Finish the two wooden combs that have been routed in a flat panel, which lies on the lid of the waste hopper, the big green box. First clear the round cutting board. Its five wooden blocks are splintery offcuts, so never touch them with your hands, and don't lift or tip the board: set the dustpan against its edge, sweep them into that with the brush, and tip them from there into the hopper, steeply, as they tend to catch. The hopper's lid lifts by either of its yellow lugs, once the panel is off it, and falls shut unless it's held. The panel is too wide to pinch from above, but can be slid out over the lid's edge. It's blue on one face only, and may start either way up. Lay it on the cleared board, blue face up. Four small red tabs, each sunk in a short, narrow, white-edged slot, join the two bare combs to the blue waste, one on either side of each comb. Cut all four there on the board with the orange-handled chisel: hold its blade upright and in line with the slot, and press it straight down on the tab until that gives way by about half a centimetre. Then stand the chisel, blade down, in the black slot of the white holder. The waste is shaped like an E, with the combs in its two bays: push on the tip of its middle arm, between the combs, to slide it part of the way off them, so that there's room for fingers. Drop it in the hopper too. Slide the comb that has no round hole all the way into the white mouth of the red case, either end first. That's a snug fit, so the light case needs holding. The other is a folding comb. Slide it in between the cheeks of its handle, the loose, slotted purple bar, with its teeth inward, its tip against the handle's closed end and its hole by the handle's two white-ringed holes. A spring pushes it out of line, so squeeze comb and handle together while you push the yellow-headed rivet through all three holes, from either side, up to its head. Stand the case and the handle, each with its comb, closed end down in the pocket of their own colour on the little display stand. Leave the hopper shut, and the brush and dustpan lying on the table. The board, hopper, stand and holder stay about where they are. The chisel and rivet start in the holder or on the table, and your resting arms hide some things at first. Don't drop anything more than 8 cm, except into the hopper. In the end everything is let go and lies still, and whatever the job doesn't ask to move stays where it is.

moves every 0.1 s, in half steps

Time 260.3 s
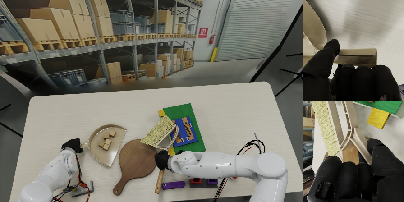C561 R516808339519595525597486478013e607721300 L397826357548585523431520570019e400714272

R573500511507518511492e565510452 L489494521500490498490
R571500511507518511492 L491496519500488498490
R569500511507518509492 L493496520500488498490
R571502511506518506492 L497498520500488498490
R569502511505516508492 L499498522502488498490
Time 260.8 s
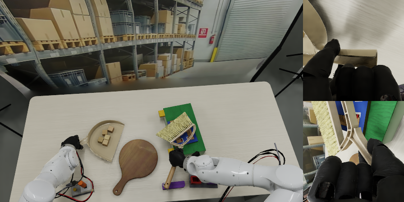C561 R533807343515594529593497463013e621722289 L396825361547584528425522562018e401715274

R571504513505516508492 L501498520502488498490
R573506511506516506492 L501498520500486498490
R571508511504516504492 L503496522500486498490
R571508511504516506492 L503496522502486500490
R571508513504514506492 L503498520502486500490
